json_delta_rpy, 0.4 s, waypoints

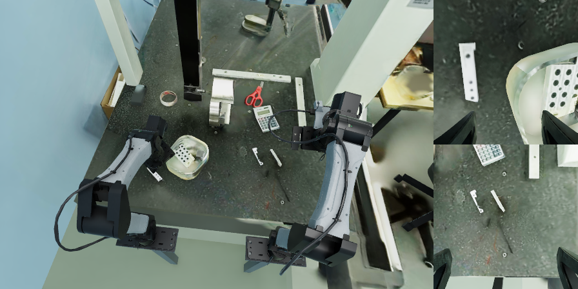R 278 -274 305, 46 2 -89, 1 -100 -2, 98. L 263 220 97, 22 0 -98, 75 -64 16, 59. Camera -147 -13 932, 52 3 -85, 10 -99 2

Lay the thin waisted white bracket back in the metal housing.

{"right": {"position": {"x": 0.0, "y": 0.0, "z": 0.1}}, "left": {"position": {"x": -16.2, "y": 51.2, "z": 5.4}, "rotation": {"roll": 3.1, "pitch": -8.1, "yaw": -0.3}}}
